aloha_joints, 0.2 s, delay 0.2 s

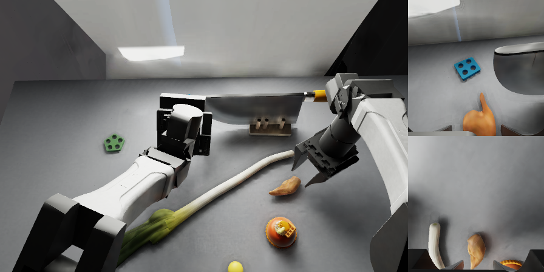R joints 4 140 127 -82 -5 59, 428 -172 60, -9 9 -99, -82 -57 2, 43. L joints -20 125 80 6 -14 -11, 528 94 25, 80 -3 -60, -4 -100 -1, 71. Camera 142 32 736, 49 2 -87, 5 -100 0
[-0.350, 2.186, 1.403, 0.108, -0.250, -0.187, 0.95, 0.062, 2.441, 2.213, -1.426, -0.096, 1.022, 0.58]

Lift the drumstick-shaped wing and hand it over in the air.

[-0.345, 2.223, 1.426, 0.141, -0.227, -0.167, 0.96, 0.085, 2.352, 2.229, -1.457, -0.015, 1.053, 0.58]
